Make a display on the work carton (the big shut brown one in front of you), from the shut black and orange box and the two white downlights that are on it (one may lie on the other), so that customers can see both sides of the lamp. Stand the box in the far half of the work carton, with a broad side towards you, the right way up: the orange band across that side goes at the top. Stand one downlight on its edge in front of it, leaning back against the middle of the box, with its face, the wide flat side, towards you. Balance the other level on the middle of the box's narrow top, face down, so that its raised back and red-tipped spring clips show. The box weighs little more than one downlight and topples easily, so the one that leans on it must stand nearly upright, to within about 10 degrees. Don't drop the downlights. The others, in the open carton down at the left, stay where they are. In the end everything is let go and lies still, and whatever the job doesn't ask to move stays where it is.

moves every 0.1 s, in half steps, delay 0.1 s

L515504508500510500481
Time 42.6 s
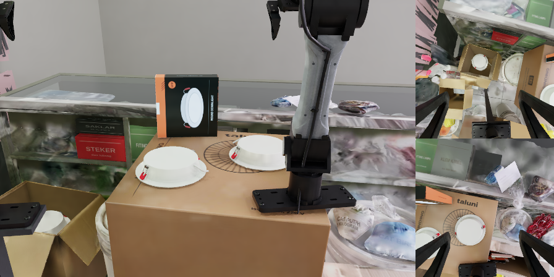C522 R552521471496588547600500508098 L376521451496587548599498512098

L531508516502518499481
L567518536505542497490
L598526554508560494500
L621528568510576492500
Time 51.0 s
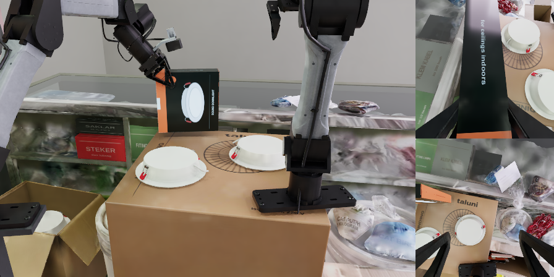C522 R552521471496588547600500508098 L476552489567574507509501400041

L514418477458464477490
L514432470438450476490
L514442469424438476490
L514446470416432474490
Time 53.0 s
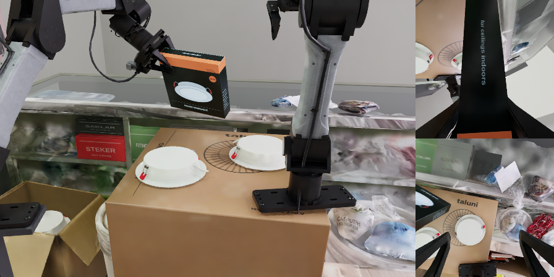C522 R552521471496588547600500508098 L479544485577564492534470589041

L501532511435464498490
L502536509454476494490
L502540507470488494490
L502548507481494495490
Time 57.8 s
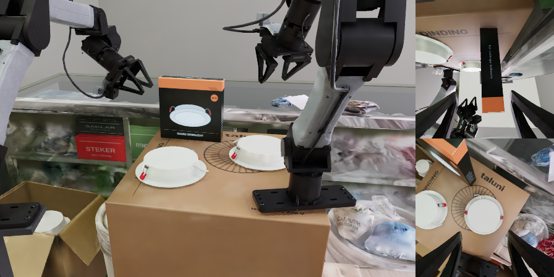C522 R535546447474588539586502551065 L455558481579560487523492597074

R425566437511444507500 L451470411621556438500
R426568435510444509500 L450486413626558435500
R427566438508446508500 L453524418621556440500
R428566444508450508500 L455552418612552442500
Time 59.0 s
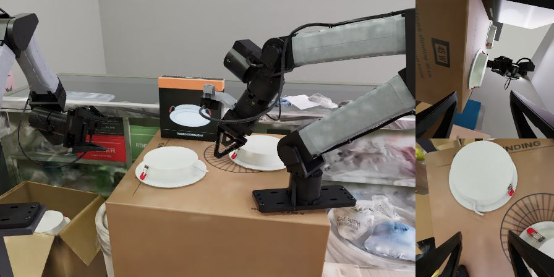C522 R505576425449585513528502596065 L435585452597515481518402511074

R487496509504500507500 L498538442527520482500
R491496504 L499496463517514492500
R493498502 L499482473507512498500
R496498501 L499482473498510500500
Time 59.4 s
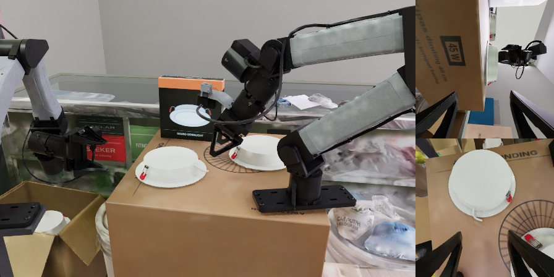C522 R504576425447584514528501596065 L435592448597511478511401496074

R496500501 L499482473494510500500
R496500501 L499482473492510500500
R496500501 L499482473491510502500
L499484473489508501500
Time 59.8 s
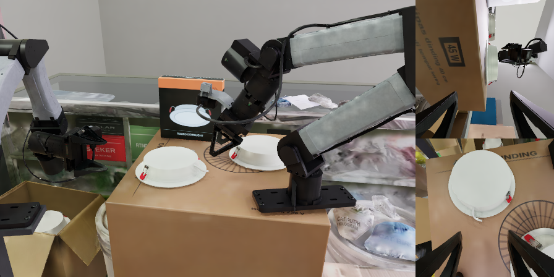C522 R504576426447584514528501596065 L435592448597511478510401494074

L499484473489508501500
L499484473489508501500
L499484473489510501500
L499484473489508501500
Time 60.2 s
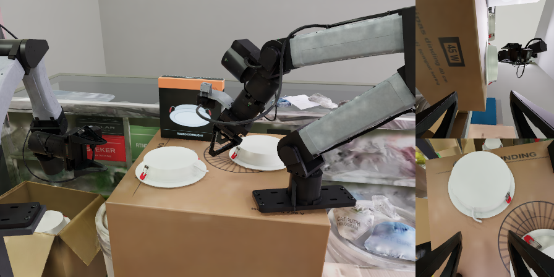C522 R504576426447583515528501596065 L435592448597511478510401494074

L499484473489508501500
R495508497 L499484473489508501500
R491516496 L499484473489510501500
R483538496 L499484473489508501500
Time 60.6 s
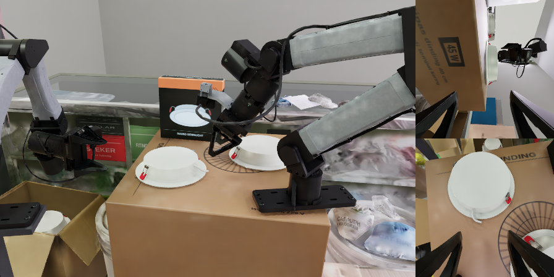C522 R503577425446583514528501596065 L435592448597511478510401494074

R478552498 L499484473489508501500
R473554508 L499484473489508501500
R469542517506502501500 L499484473489508501500
R456518528509504504500 L499484473489508501500
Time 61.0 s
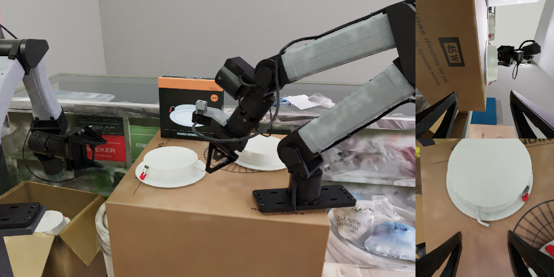C522 R501587423448585510526505596065 L435592448597511478510401494074

R445502529511504505500 L499484473489508501500
R440492532511504505500 L499484473489508501500
R438484534511504507500 L500486477491508502500
R432476538512506509500 L500486485496508501500
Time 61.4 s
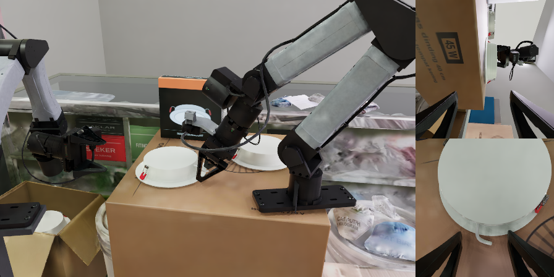C522 R495591425450586509526505597065 L435591445597510476510401498074

R432476538512504509500 L500488494
R433478535511504507500 L499490496
R431476534511504507500 L498492500
R434476531509502506500 L498492500
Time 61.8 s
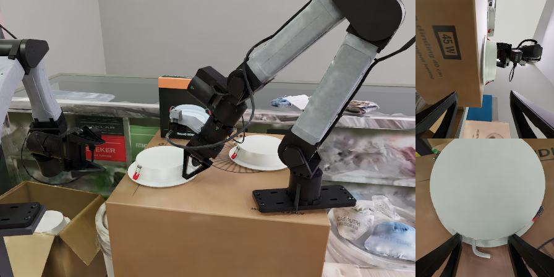C522 R487591428450586510526504596065 L435591445596510475510400499074

R435478529509502506500 L500494500
R445478527509502506500 L500494500
R454478525509502506500 L500494500
R479462517509504506500 L500494500
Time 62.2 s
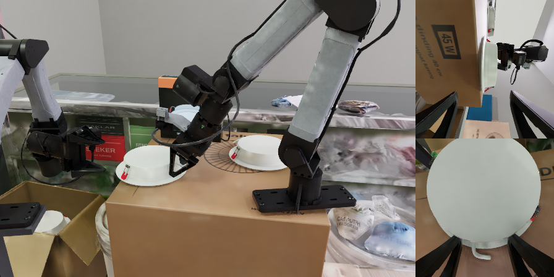C522 R480590430449586510526504596065 L435591445596510475510400499074

R497448512509502506500 L500494500
R527422507507500504500 L500494502
R552406505506498500500 L500494502
R575422515504494491500 L500494502
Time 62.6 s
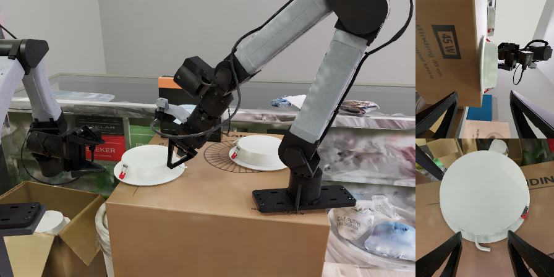C522 R482581431445582514527502596065 L435591445596510475510400499074

R589450517501488482500 L500494500
R596478512496482474500 L500494502
R595486508495476472500 L500494502
R591482509496472474500 L500494502
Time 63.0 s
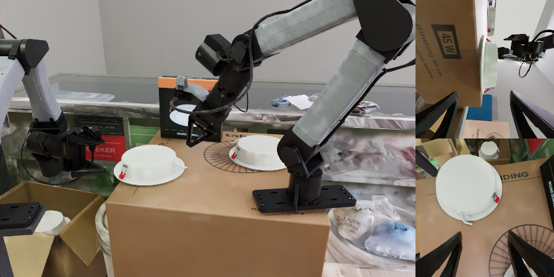C522 R495575437451586514528500596065 L435591444596510475510401499074

R588478512498468477500 L500494502
R565482502498472483500 L500494502
R566486500496470483500 L500494502
R572486502494470482500 L500496502
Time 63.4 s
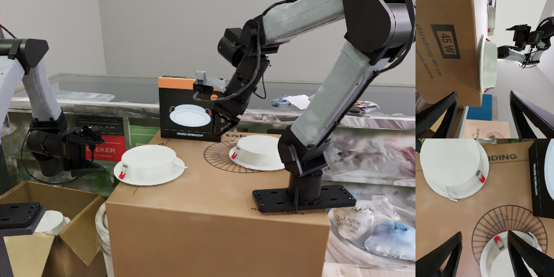C522 R506572441458590511520498598065 L435590445596510474510401498074

R583480513495470480500
R563480506496472484500
R562484499496470484500
R570488501494470482500
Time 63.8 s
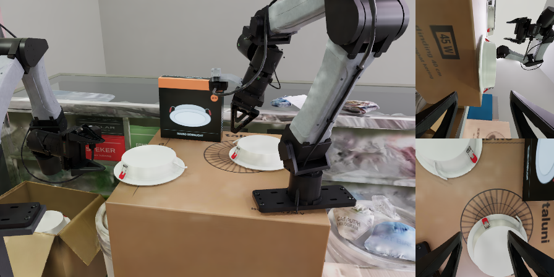C522 R517570446464593508513496599065 L435590445596510474510401498074

R584488509493472480500
R565488504494474484500
R568496501495470480500
R574502500493470478500
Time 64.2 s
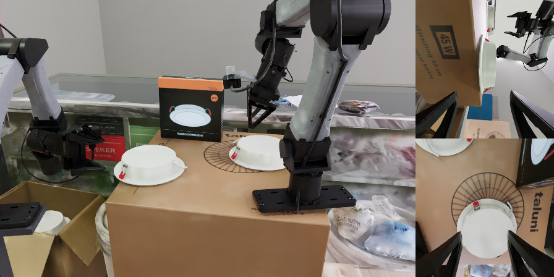C522 R527569450470595506505496600065 L435590445596510474510401498074

R591506507492470473500
R571502504493474478500
R572502502493472478500
R578504501493472478500
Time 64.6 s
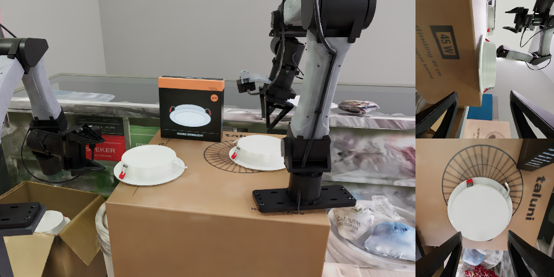C522 R538571454478598504496496600065 L435590445596510474510401498074

R585506505492474475500
R570504501491476479500
R558504498492478482500
R552504497493482486500
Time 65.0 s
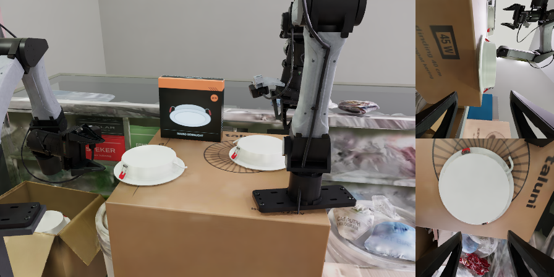C522 R549573457486599501489497599065 L435590445596510474510401498074

R549506496493484488500
R542504498494486490500
R535502499494488490500
R532500498494490490500
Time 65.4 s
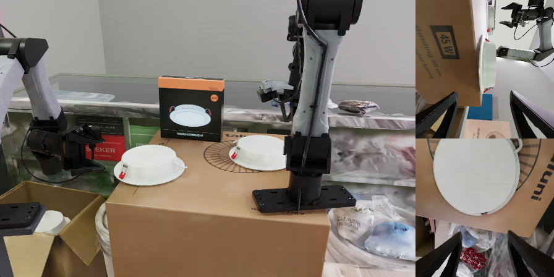C522 R555575458490599501485498599065 L435590445596510474510401498074

R524498494494490492500
R522500493493492494500
R523500491493494496500
R523504491493494496500
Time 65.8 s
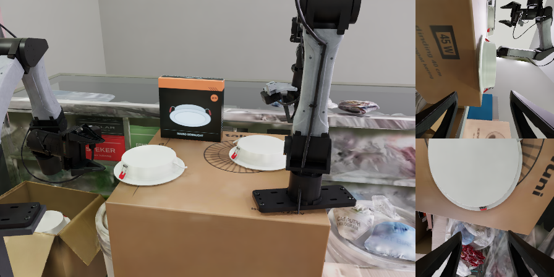C522 R557576459491600501483497599065 L435590445596510474510401498074

R519502488493494496500
R513500489493494496500
R510498486491494496500
R508498484490496498500
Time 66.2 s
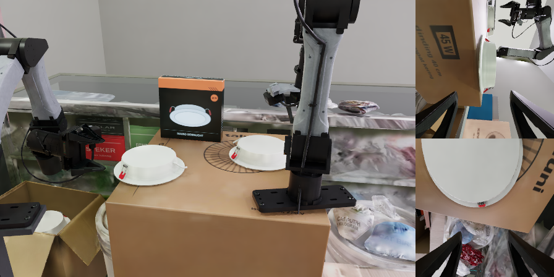C522 R559576460492600502483496598065 L435590445596510474510401498074

R508498484490496498500
R506498483490496498500
R506498483490496498500
R506498483490496498500
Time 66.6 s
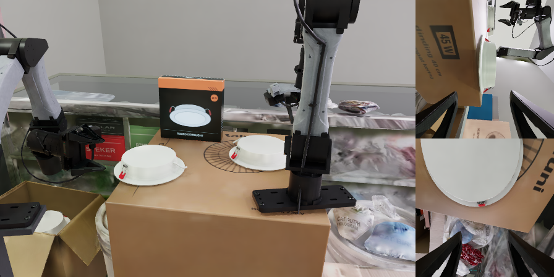C522 R559577460492600502482496598065 L435590445596510474510401498074

R506498483490496498500
R506498483490496498500
R504498483490496498500
R504498483490498498500
R503496486492498498500
R501496488492498498500
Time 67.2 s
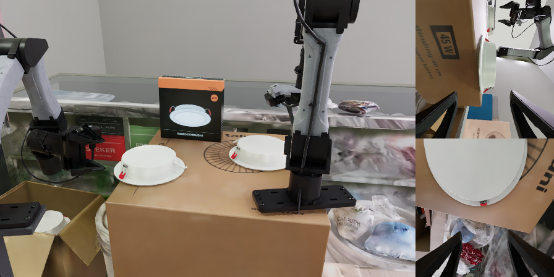C522 R559577459493600501481498598065 L435590445596510474510401498074

R501496490494498499500
R501496490
R501496490
R501496490
R501494490
R501494490
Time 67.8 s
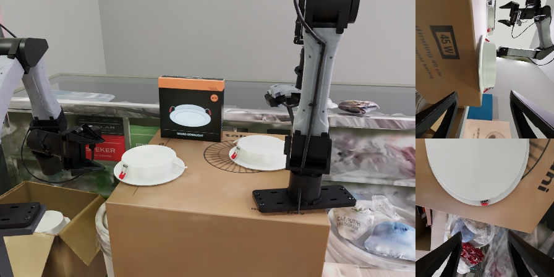C522 R560577459493600500481499598065 L435590445596510474510401498074

R500494492
R500494494
R501494496
R501496496
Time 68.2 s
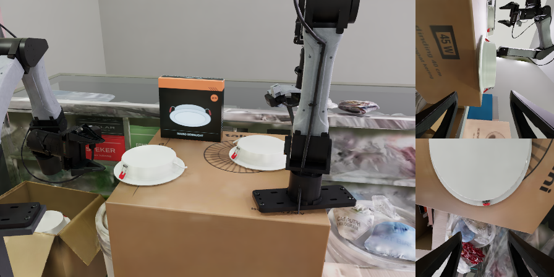C522 R560577458493600499481500598065 L435590445596510474510401498074

hold
hold
hold
L507504496500500502491
L513506491500500500491
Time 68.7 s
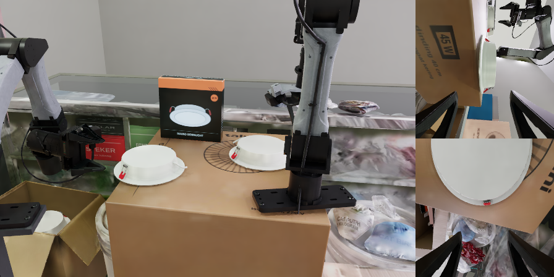C522 R560576458493600498480501598065 L435590445596510474510401498071

L527512482500498500482
L541518477502498500482
L535516486502496500482
L534514494504494499488
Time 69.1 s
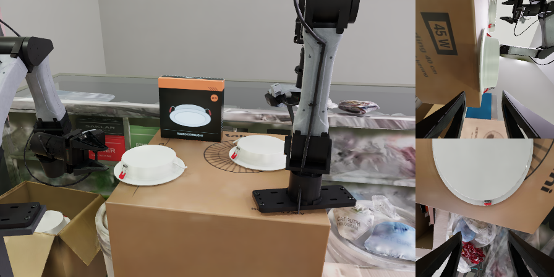C522 R560576458493600498480501598065 L439591440595511471511401500046

L531512500504492499494
L531510500504492499500
L531506502504494499500
L528506505505494497500
